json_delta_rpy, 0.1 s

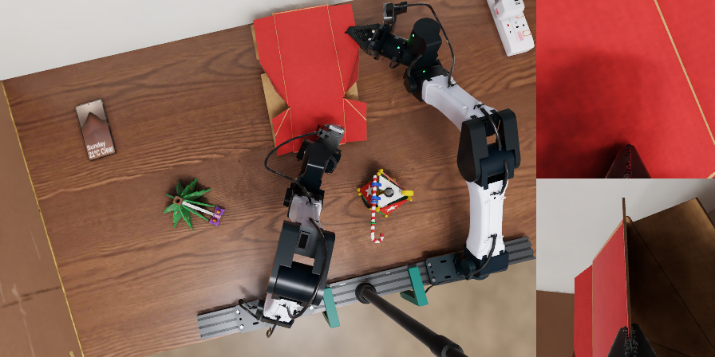R 643 -100 131, 67 72 -18, 10 -33 -94, 3. L 408 13 41, 66 -51 -54, -61 -79 0, 0. Camera 209 220 1043, 12 -3 -99, -23 -97 0

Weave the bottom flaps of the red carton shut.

{"right": {"position": {"x": -6.1, "y": 0.9, "z": 9.4}, "rotation": {"roll": 0.0, "pitch": -2.2, "yaw": 0.8}, "grip": 0.00}, "left": {"position": {"x": 0.3, "y": -1.2, "z": 0.1}, "rotation": {"roll": -0.3, "pitch": -0.8, "yaw": 0.6}}}
